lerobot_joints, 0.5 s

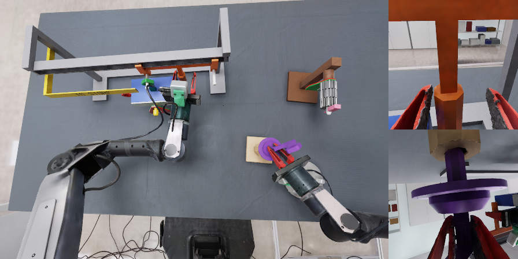R joints -9 109 -26 -114 -58 -93, 325 -210 154, 78 43 -45, -44 89 10, 13. L joints -8 159 -68 122 84 -88, 548 52 196, 99 -13 -6, -13 -99 -3, 50. Camera 304 -8 717, 15 7 -99, -2 -100 -7
{"right_j1.pos": -9.4, "right_j2.pos": 109.2, "right_j3.pos": -26.5, "right_j4.pos": -114.5, "right_j5.pos": -58.4, "right_j6.pos": -93.3, "right_grip.pos": 13, "left_j1.pos": -7.6, "left_j2.pos": 158.8, "left_j3.pos": -68.2, "left_j4.pos": 121.9, "left_j5.pos": 83.5, "left_j6.pos": -88.1, "left_grip.pos": 51}

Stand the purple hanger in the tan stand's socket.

{"right_j1.pos": -10.0, "right_j2.pos": 109.8, "right_j3.pos": -27.0, "right_j4.pos": -115.0, "right_j5.pos": -58.4, "right_j6.pos": -93.1, "right_grip.pos": 0, "left_j1.pos": -7.6, "left_j2.pos": 158.8, "left_j3.pos": -68.2, "left_j4.pos": 121.9, "left_j5.pos": 83.5, "left_j6.pos": -88.1, "left_grip.pos": 51}
